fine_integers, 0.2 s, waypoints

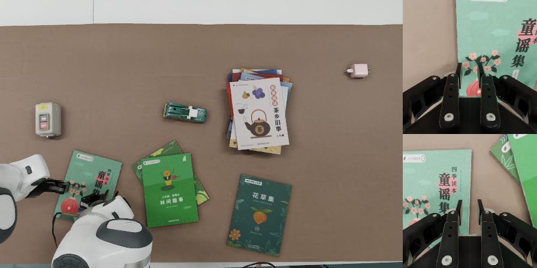R 360 286 57, 28 13 -95, -22 -95 -20, 26. L 392 445 41, -11 -13 -99, -24 -96 15, 26. Camera 455 11 861, 11 0 -99, -1 -100 0
35978,28562,5651,-29259,3744,-3971,2564,39194,44546,4107,29748,-3821,-1350,2568

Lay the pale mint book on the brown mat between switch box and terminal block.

35908,29461,4702,-29404,4976,-4295,2649,39093,45715,3627,29583,-5115,-2683,2617
